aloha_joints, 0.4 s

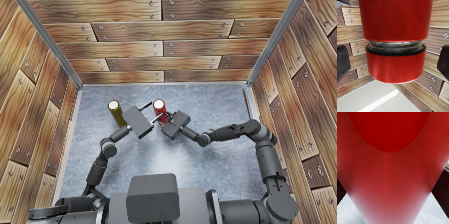R joints -18 79 130 72 -55 -45 -27, 544 -22 111, 69 67 -27, 71 -70 8, 65. L joints -98 -103 124 -105 -36 35 -142, 520 8 233, 57 -82 3, 82 57 2, 86. Camera 7 -35 1117, 49 -3 -87, -7 -100 -1
[-1.709, -1.795, 2.163, -1.837, -0.632, 0.615, -2.484, 1.00, -0.320, 1.383, 2.275, 1.250, -0.968, -0.779, -0.475, 0.76]

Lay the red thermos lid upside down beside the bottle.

[-1.663, -1.742, 2.241, -1.775, -0.767, 0.335, -2.353, 1.00, -0.333, 1.369, 2.301, 1.240, -1.014, -0.757, -0.406, 0.61]
